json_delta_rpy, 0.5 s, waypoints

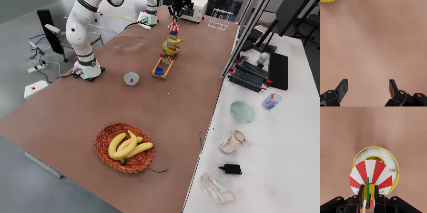R 456 39 328, 0 0 -100, 99 12 0, 21. L 431 398 262, 0 -1 -100, -89 45 0, 75. Camera 851 -1151 851, -20 55 -81, 90 43 7

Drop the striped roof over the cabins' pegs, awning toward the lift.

{"right": {"position": {"x": 1.6, "y": 2.3, "z": -10.3}, "rotation": {"roll": -0.2, "pitch": -0.3, "yaw": -0.1}, "grip": 0.00}, "left": {"position": {"x": 0.0, "y": 0.0, "z": 0.1}, "grip": 0.84}}
